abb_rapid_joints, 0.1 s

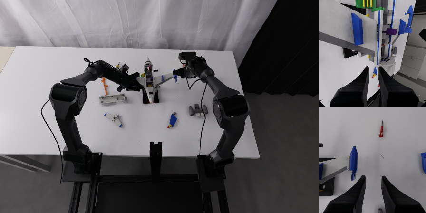R joints 10 104 -79 -8 42 17, 437 -177 164, 49 5 -87, 9 -100 0, 28. L joints -12 111 -73 -58 61 17, 363 72 136, 3 -74 -68, 8 -67 74, 16. Camera -191 -29 918, 49 -1 -87, 2 -100 2
T_ROB_R: MoveAbsJ [10.5,104.3,-78.9,-7.8,42.0,17.1], vmax, fine, tool0;
T_ROB_R: g_MoveTo 28.1;
T_ROB_L: MoveAbsJ [-11.8,110.8,-72.7,-58.1,60.8,17.4], vmax, fine, tool0;
T_ROB_L: g_MoveTo 16.1;

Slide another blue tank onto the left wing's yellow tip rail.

T_ROB_R: MoveAbsJ [3.6,106.2,-80.5,-2.6,42.1,6.6], vmax, fine, tool0;
T_ROB_R: g_MoveTo 35.3;
T_ROB_L: g_MoveTo 16.0;
